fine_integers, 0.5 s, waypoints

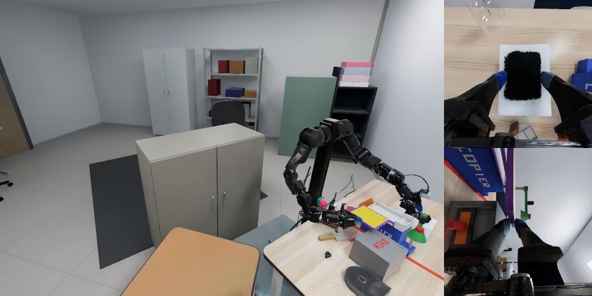R 315 -158 161, 73 68 0, 1 -1 100, 8. L 439 241 100, 67 3 -74, 3 -100 -2, 64. Camera 590 -1112 843, -76 52 -39, 56 83 0
31517,-15751,16112,7703,17414,17453,793,43853,24068,9967,-29084,-298,-11120,6442

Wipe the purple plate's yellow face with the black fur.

31812,-15916,14466,7670,17210,17396,0,43476,23961,9443,-29194,-269,-10786,9426
